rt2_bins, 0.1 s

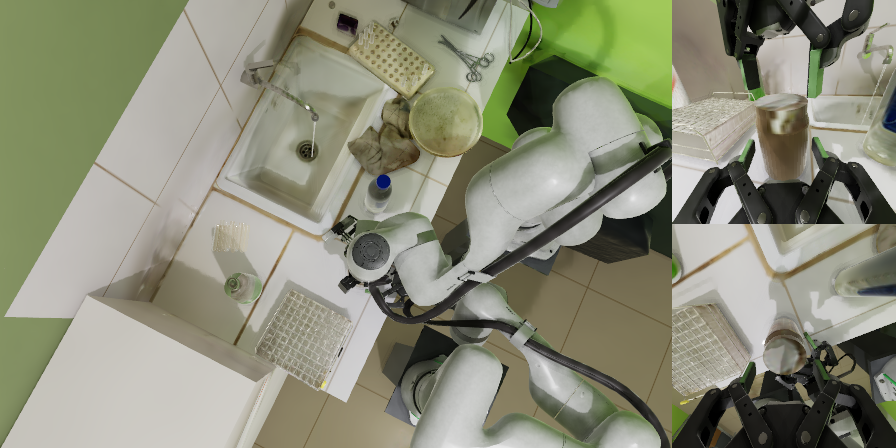R 276 62 137, -2 0 -100, -38 -92 1, 91. L 267 56 60, 97 23 -7, 23 -97 -1, 91. Camera 283 209 1526, 8 -15 -99, -90 -45 0

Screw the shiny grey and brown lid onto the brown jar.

0 128 128 142 128 128 128 1 119 126 131 128 128 128 0
